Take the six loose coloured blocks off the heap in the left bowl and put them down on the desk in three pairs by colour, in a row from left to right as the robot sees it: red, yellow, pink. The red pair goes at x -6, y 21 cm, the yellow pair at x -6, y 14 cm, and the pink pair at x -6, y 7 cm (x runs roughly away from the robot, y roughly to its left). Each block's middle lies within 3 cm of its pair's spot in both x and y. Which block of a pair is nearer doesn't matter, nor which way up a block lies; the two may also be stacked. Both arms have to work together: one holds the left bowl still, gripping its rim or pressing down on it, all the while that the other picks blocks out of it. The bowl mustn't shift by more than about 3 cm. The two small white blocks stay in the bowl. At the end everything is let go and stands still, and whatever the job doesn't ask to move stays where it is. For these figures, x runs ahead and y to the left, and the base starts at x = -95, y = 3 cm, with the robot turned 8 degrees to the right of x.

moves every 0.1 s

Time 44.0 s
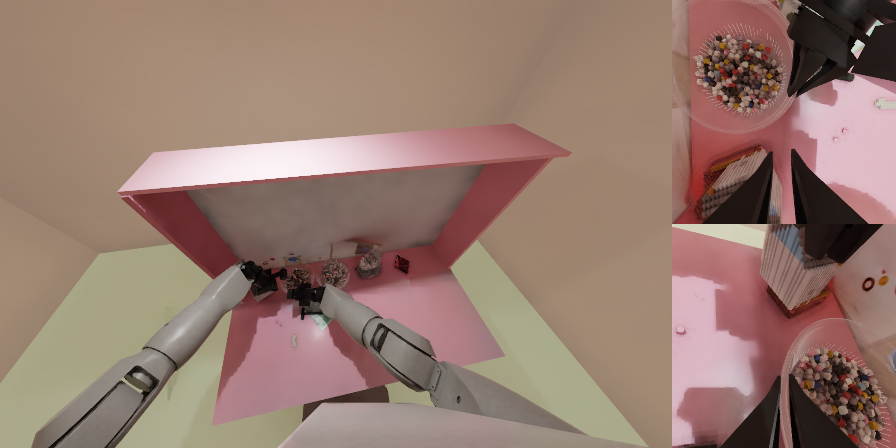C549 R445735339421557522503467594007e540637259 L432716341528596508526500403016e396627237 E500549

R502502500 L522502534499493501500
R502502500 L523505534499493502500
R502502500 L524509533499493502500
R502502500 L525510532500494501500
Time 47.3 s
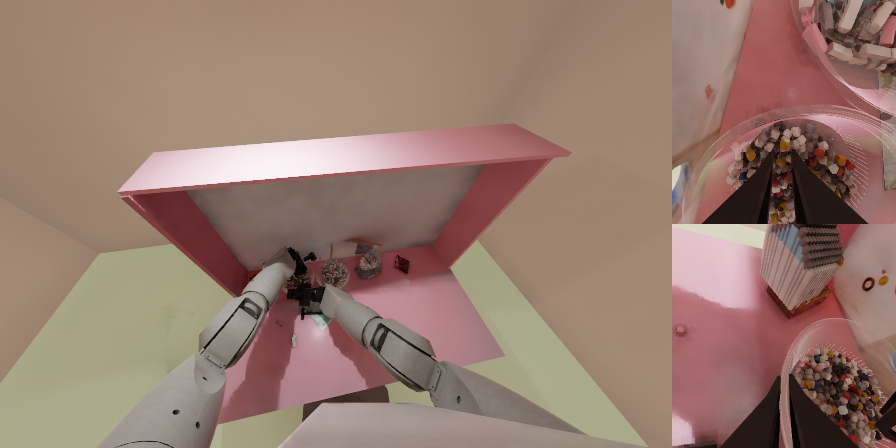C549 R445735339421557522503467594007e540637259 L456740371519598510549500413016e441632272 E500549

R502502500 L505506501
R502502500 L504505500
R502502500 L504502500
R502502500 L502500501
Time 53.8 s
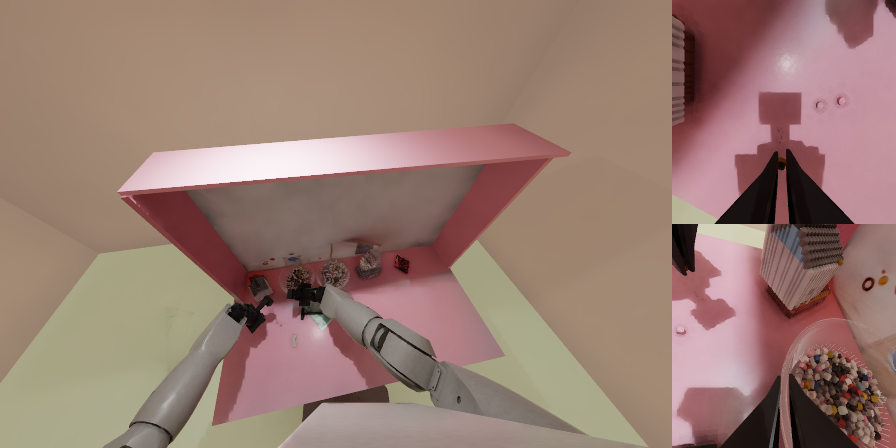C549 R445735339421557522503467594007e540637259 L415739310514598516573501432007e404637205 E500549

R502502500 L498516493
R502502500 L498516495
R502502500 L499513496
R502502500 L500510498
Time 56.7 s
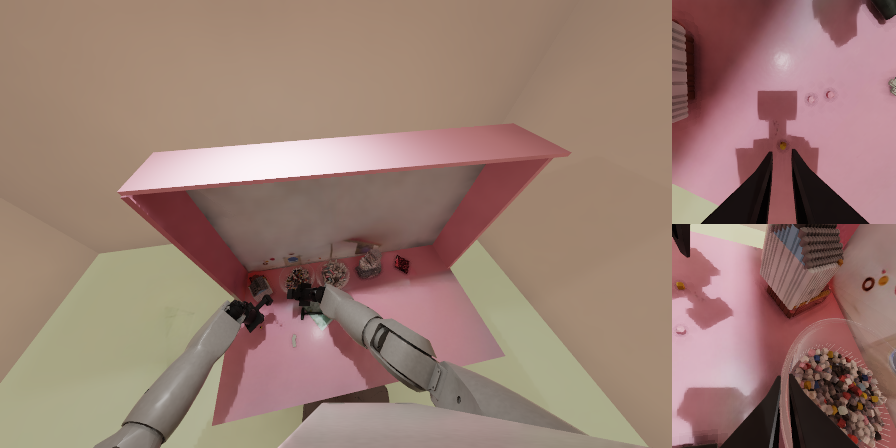C549 R445735339421557522503467594007e540637259 L415733311514598511571498430017e400634206 E500549

R502502500 L504467526499504502500
R502502500 L504468526499504502500
R502502500 L503469527499504502500
R502502500 L502468528498504502500
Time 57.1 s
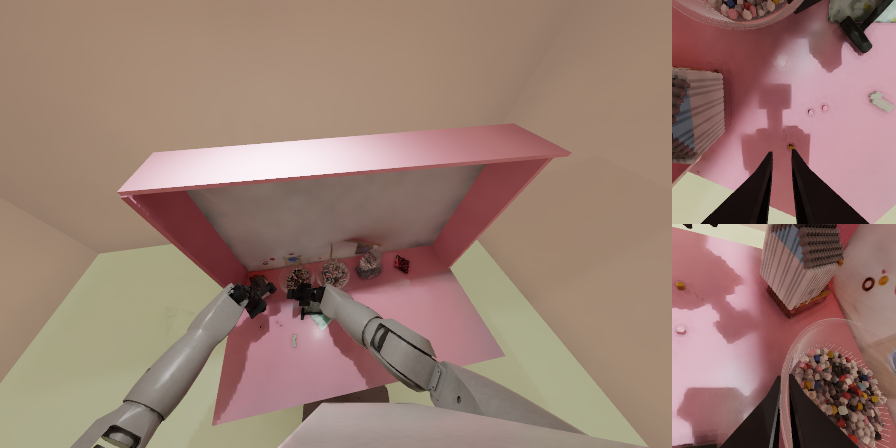C549 R445735339421557522503467594007e540637259 L419722320513599507567496426017e397632215 E500549

R502502500 L505471530498504502500
R502502500 L508473533499504502500
R502502500 L513482534499504502500e508502531
R502502500 L517489533499504501500e515506532
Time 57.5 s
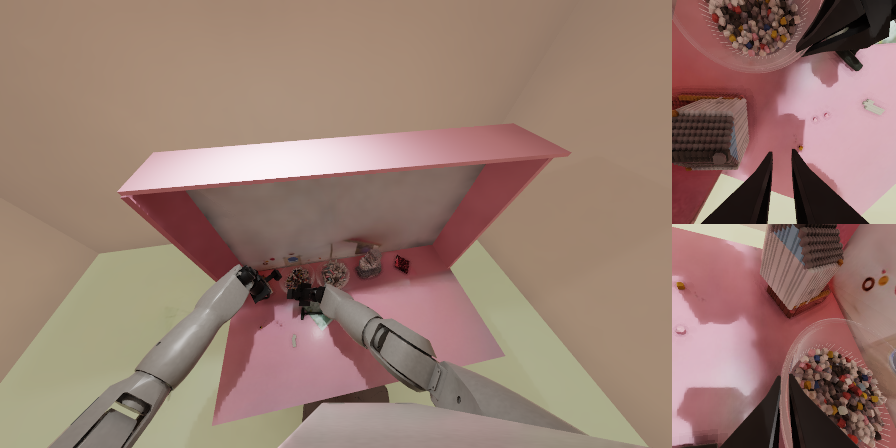C549 R445735339421557522503467594007e540637259 L422714331510599503562496422017e397630227 E500549

R502502500 L523501531499503500500
R502502500 L530507527498504500500
R502502500 L529509527497504501500
R502502500 L527508529498503500500
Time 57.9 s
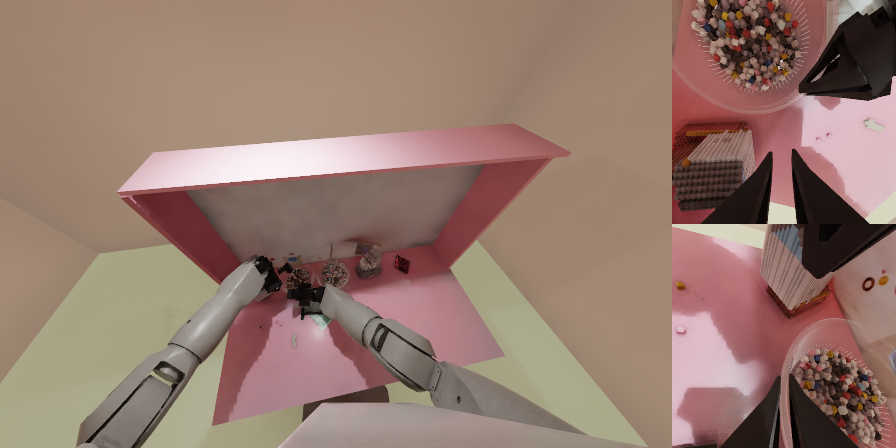C549 R445735339421557522503467594007e540637259 L433718340508600498558494419017e405633240 E500549

R502502500 L525506531499503500500
R502502500 L526507529498504501500
R502502500 L526508528498504501500e534505533
R502502500 L529509528498504500500e538505532
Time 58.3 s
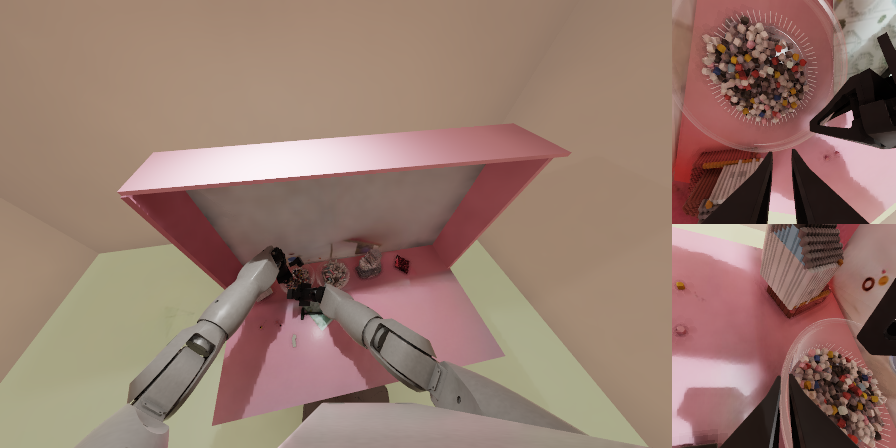C549 R445735339421557522503467594007e540637259 L441721351506600495554493416017e417634253 E500549

R502502501 L532510527498503499500
R502502500 L530512524497504500500
R502502500 L518505517
R502502501 L515506515
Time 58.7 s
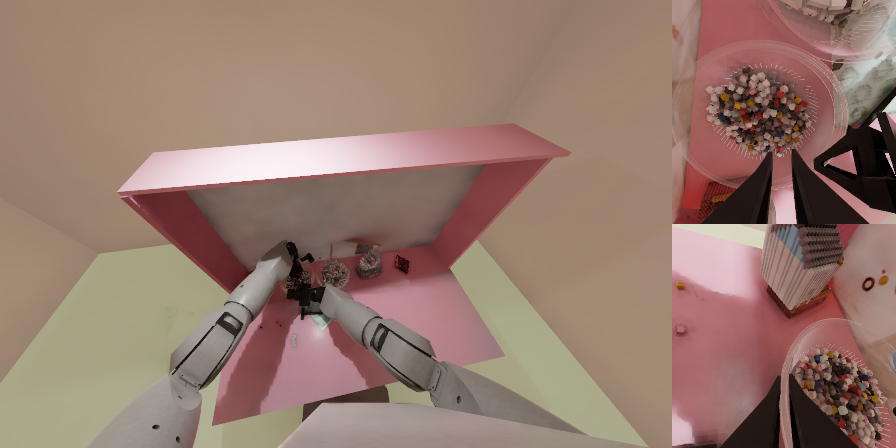C549 R445735339421557522503467594007e540637259 L452725359506600492550490414017e429634264 E500549

R502502500 L512512512499501500500
R502502500 L510517509
R503502501 L512508506
R502502500 L510506505
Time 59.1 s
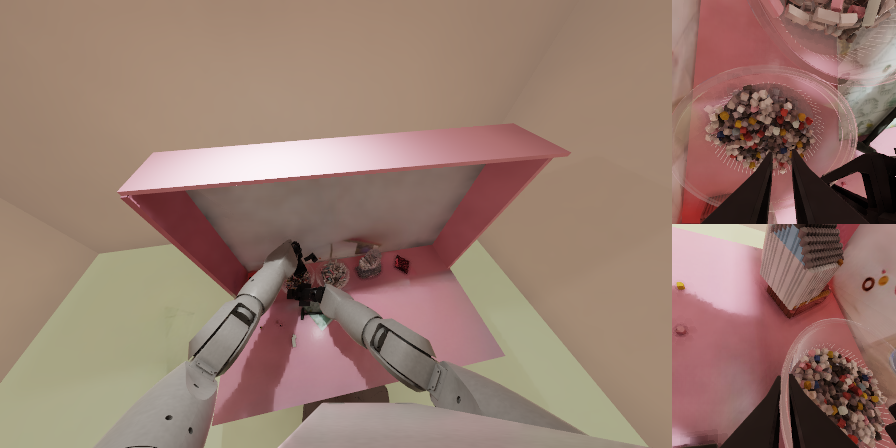C549 R445735339421557522503467594007e540637259 L455730362506599490550489414017e436633268 E500549

R502502500 L505509503
R502502501 L502511501
R502502500 L503509500
R502502500 L504508500
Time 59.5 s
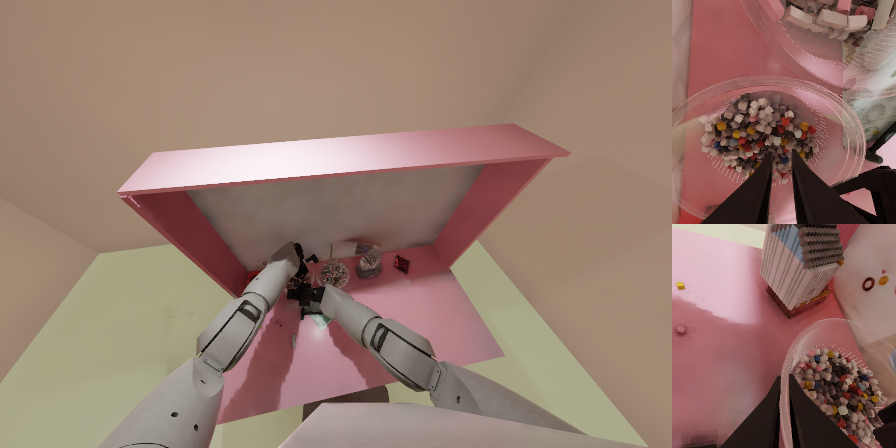C549 R445735339421557522503467594007e540637259 L456734362505599490549489414017e440633270 E500549

R502502500 L504506502
R503502500 L504506502
R502502500 L504506501
R502502501 L503504501
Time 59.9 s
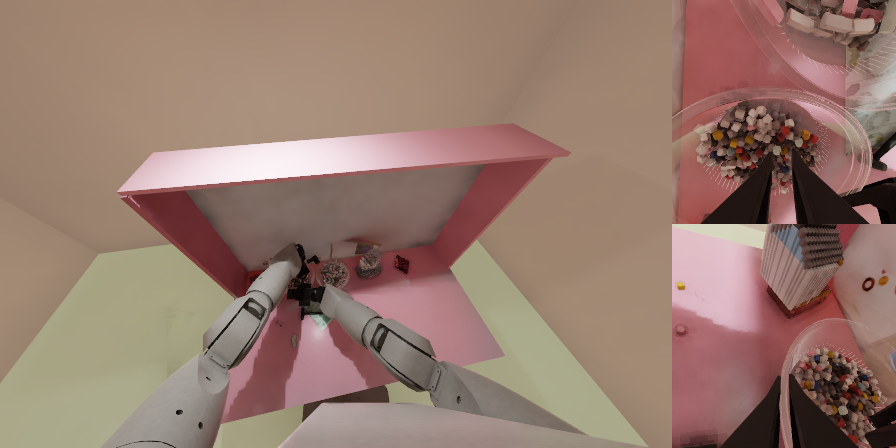C549 R445735339421557522503467594007e540637259 L457737362505599490549489414017e443632272 E500549

R502502501 L501501501
R502502500
R503502500
R502502501
R503502500
R502502501
R502502500
R502502500 L501504500
R502502501 L502507500
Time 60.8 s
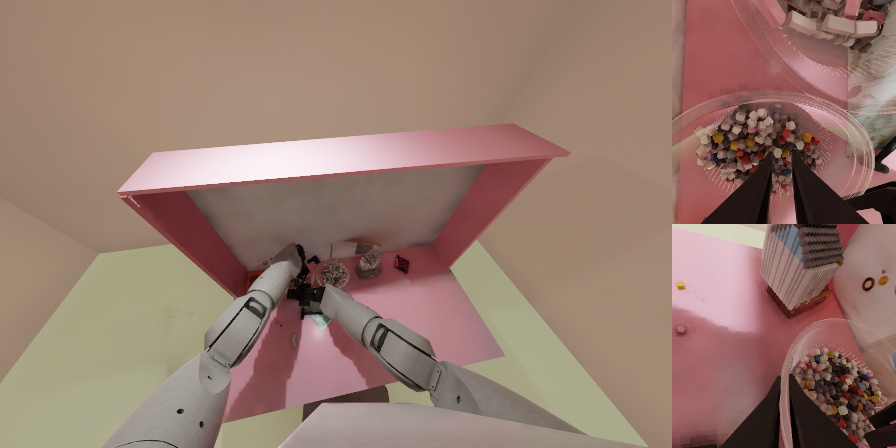C549 R445735339421557522503467594007e540637259 L457737362505599491549490414017e444632272 E500549

R502502500 L504508499
R502502500 L507508499
R503502501 L507507500
R502502500 L506507500
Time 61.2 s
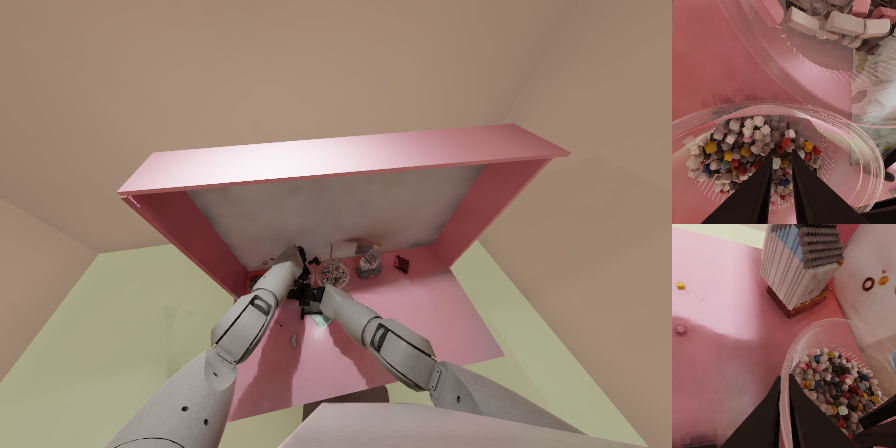C549 R445735339421557522503467594007e540637259 L458741362505599491549490414017e447632274 E500549

R502502500 L504505500
R503502500 L503502500
R502502500 L502500500
R502502500
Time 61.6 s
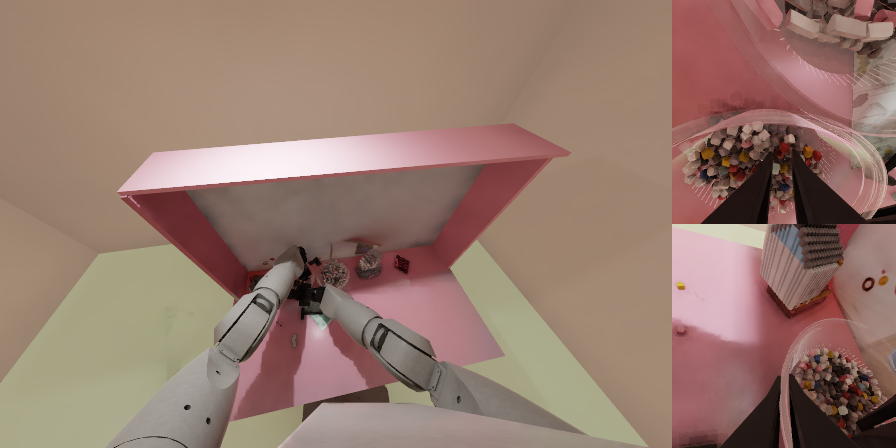C549 R445735339421557522503467594007e540637259 L459741362505599491549489414017e449631275 E500549

R502502501
R502502501
R502502500
R502502500
R502502500
R503502500 L503506499
R502502500 L505511499
R502502501 L506509498
R502502500 L506503500
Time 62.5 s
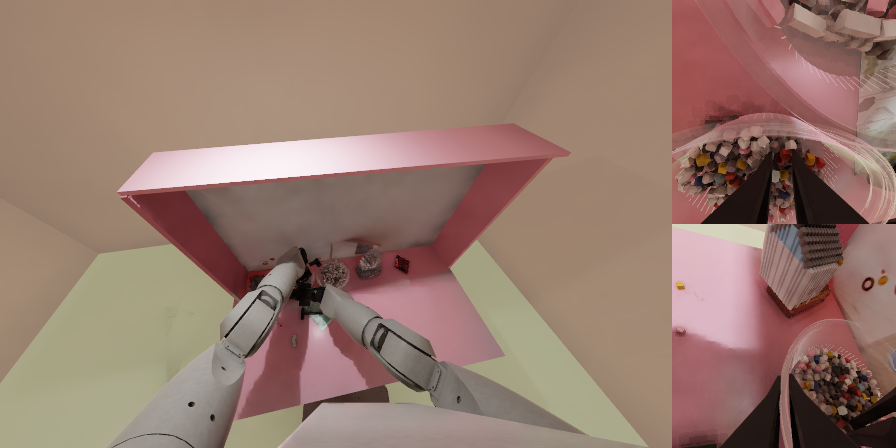C549 R445735339421557522503467594007e540637259 L459744362505599491550490414017e452630277 E500549

R502502500 L504502500500501500495
R502502500 L501501500500501500495
R502502500 L500501498500500500494
R503502500 L500501499500500500495
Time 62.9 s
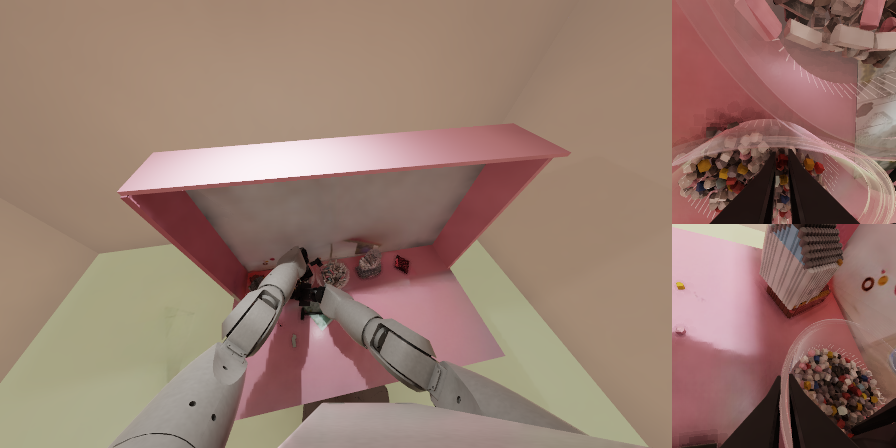C549 R445735339421557522503467594007e540637259 L460744363505600491549490413009e452630277 E500549

R502502500 L499501498500500500495
R502502500 L499501499500500500495
R502502500 L498501499500500500495
R502502500 L499501499500500500495
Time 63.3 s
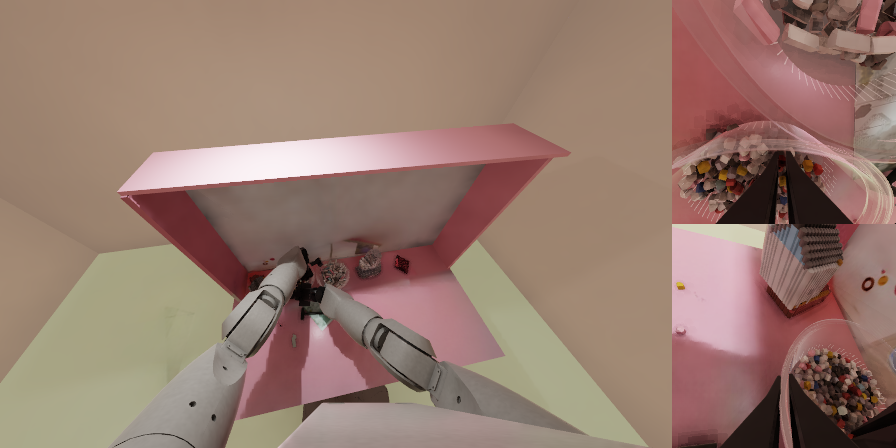C549 R445735339421557522503467594007e540637259 L461744363505600492549490413007e451630276 E500549

R502502500 L500500499500500500506
R502502500 L498490500
R502502500 L497479501
R502502500 L493460505
R502502500 L490447507
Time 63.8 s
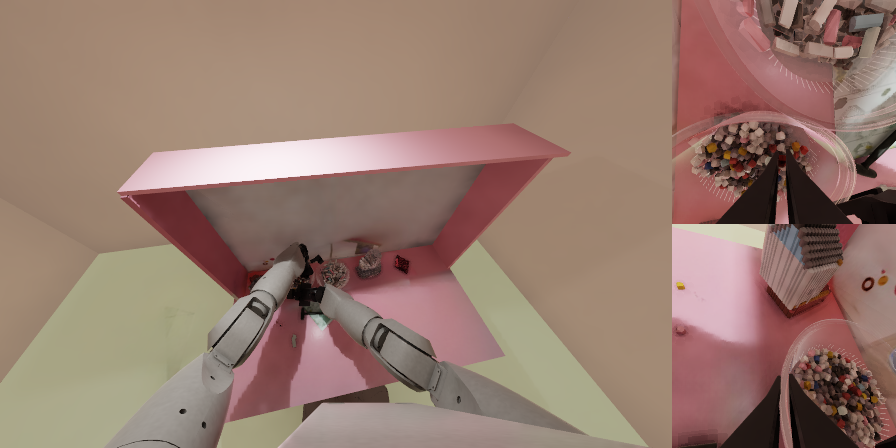C549 R445735339421557522503467594007e540637259 L462733362506599490549488414007e444632272 E500549

R502502500 L491463507
R502502500 L492486505
R502502500 L497500501
R502502500 L503502498
